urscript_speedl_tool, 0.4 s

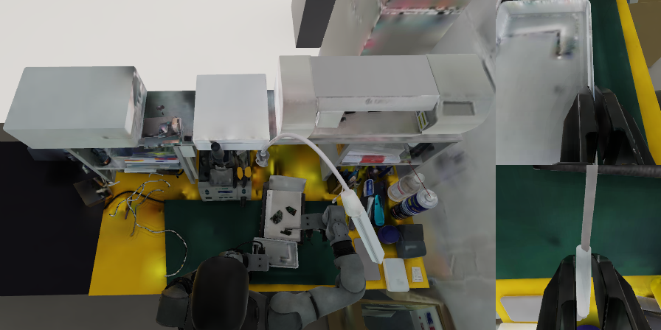R 275 1008 179, 2 100 -8, 8 8 99, 10. L 82 1043 62, 79 61 -6, -7 -1 -100, 2. Camera 1097, 1 92 39, 100 -1 0

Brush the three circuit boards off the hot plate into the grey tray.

speedl(in_tool([0.004, -0.078, 0.008, 0.04, -0.03, 0.00]), a=5) # right
rq_move(255) # right
speedl(in_tool([0.000, 0.000, 0.000, 0.00, 0.00, 0.00]), a=5) # left
rq_move(255) # left
